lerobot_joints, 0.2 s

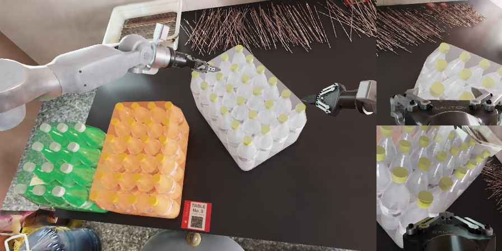R joints 4 29 -66 50 41 33 -45, 580 -404 193, 45 60 -66, 89 -26 38, 0. L joints 158 83 -89 -38 -113 20 25, 711 -105 225, 32 -69 -65, -67 -65 36, 101. Camera 154 -211 858, 43 23 -87, 11 -97 -21
{"right_j1.pos": 4.4, "right_j2.pos": 29.5, "right_j3.pos": -65.8, "right_j4.pos": 49.9, "right_j5.pos": 40.9, "right_j6.pos": 32.8, "right_j7.pos": -44.6, "right_grip.pos": 0, "left_j1.pos": 158.4, "left_j2.pos": 83.3, "left_j3.pos": -88.8, "left_j4.pos": -38.4, "left_j5.pos": -113.1, "left_j6.pos": 19.8, "left_j7.pos": 24.6, "left_grip.pos": 100}

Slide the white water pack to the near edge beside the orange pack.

{"right_j1.pos": 2.8, "right_j2.pos": 25.7, "right_j3.pos": -66.7, "right_j4.pos": 58.1, "right_j5.pos": 39.6, "right_j6.pos": 31.1, "right_j7.pos": -40.6, "right_grip.pos": 0, "left_j1.pos": 158.7, "left_j2.pos": 83.8, "left_j3.pos": -88.4, "left_j4.pos": -40.3, "left_j5.pos": -112.2, "left_j6.pos": 19.9, "left_j7.pos": 27.4, "left_grip.pos": 100}
